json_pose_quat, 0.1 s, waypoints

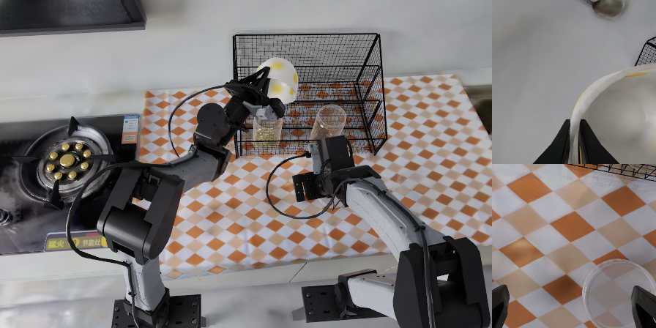R 290 -191 61, 40 5 -91, 13 -99 0, 97. L 469 -60 299, 70 -65 31, -8 -50 -86, 9. Camera -46 19 827, 47 -3 -88, -7 -100 0
{"right": {"position": [0.290, -0.191, 0.061], "rotation": [0.013, -0.976, -0.066, -0.207], "gripper": 0.097}, "left": {"position": [0.469, -0.060, 0.299], "rotation": [0.158, -0.345, 0.476, -0.794], "gripper": 0.009}}

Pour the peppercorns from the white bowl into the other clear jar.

{"right": {"position": [0.290, -0.190, 0.062], "rotation": [0.015, -0.976, -0.068, -0.205], "gripper": 0.098}, "left": {"position": [0.457, -0.058, 0.279], "rotation": [0.174, -0.321, 0.457, -0.811], "gripper": 0.000}}
